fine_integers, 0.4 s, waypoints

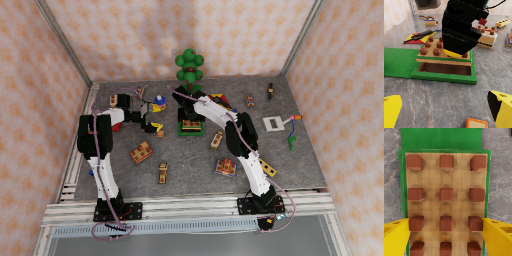R 418 -25 72, 32 -3 -95, -4 -100 1, 77. L 419 136 88, 11 -95 -29, -99 -12 0, 93. Camera -175 4 956, 52 -3 -85, -5 -100 0
41775,-2517,7158,30777,-535,5144,7704,41853,13577,8849,15208,-13547,11270,9300

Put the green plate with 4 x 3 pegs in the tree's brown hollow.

42090,-1906,6343,30903,-439,5434,3499,41854,13574,8852,15208,-13555,11272,9300
